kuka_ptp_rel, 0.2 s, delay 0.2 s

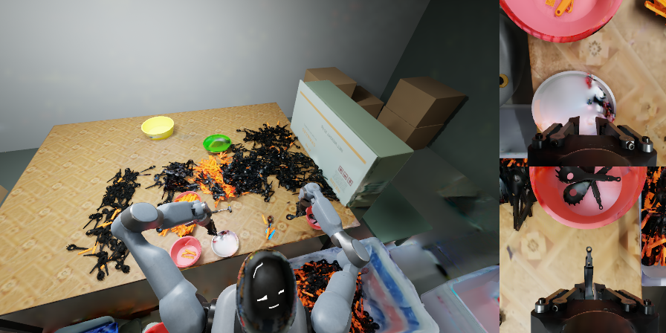R joints 6 57 -29 60 156 6 87, 629 -251 133, 9 8 -99, -96 -24 -11, 12. L joints -64 -48 129 -97 107 -19 -29, 470 245 125, 10 -25 -96, 95 31 2, 23. Camera -109 45 1310, 70 2 -71, 7 -100 3

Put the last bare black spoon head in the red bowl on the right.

R: PTP_REL {A1 0.43, A2 -1.01, A3 0.29, A4 -2.36, A5 0.01, A6 -2.60, A7 -0.72}
R: GRIP(0.0)
L: PTP_REL {A1 1.99, A2 -0.84, A3 -2.96, A4 -0.14, A5 -6.65, A6 -3.21, A7 5.91}
L: GRIP(23.8)
